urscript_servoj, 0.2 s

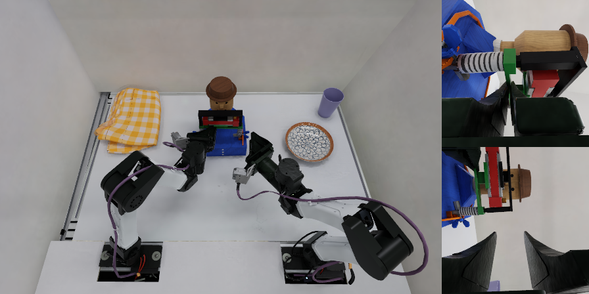R joints 34 73 22 52 -6 -89, 336 -101 217, 76 65 1, 1 -4 100, 41. L joints -39 112 46 61 -33 -92, 438 37 146, 99 -9 -7, 7 -2 100, 5. Camera -139 -17 935, 53 2 -85, 1 -100 -2
servoj([0.5920, 1.2736, 0.3897, 0.9062, -0.1123, -1.5508]) # right
rq_move(146) # right
servoj([-0.6774, 1.9467, 0.8066, 1.0639, -0.5800, -1.6039]) # left
rq_move(242) # left

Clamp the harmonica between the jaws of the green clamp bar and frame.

servoj([0.5816, 1.2954, 0.3846, 0.8576, -0.1309, -1.5470]) # right
rq_move(250) # left
